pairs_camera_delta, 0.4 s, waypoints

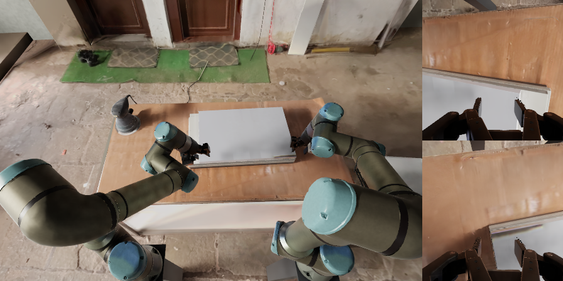R 422 47 1082, -5 49 87, -99 -15 2, 54. L -40 71 1076, 42 34 84, -90 27 34, 53. Camera 1075, -3 -55 -83

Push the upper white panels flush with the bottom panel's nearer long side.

R: position x=+42 y=-63 z=-29 rotation rx=-1.6 ry=+2.2 rz=+18.7 grip=+34 | L: position x=-40 y=-64 z=-36 rotation rx=+6.4 ry=-3.1 rz=-1.1 grip=+34
